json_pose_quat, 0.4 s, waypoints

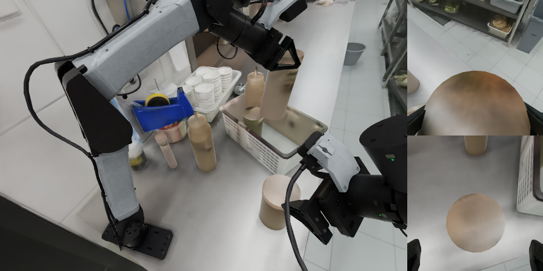R 125 -74 202, 35 61 -71, 87 -49 0, 98. L 383 -20 332, 38 -71 -59, -87 -49 4, 72. Camera -80 4 549, 63 31 -71, 29 -95 -15
{"right": {"position": [0.125, -0.074, 0.202], "rotation": [0.192, -0.799, -0.466, -0.330], "gripper": 0.098}, "left": {"position": [0.383, -0.020, 0.332], "rotation": [0.243, 0.776, -0.441, 0.380], "gripper": 0.072}}

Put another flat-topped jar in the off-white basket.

{"left": {"position": [0.420, -0.023, 0.367], "rotation": [0.215, 0.777, -0.363, 0.468], "gripper": 0.031}}
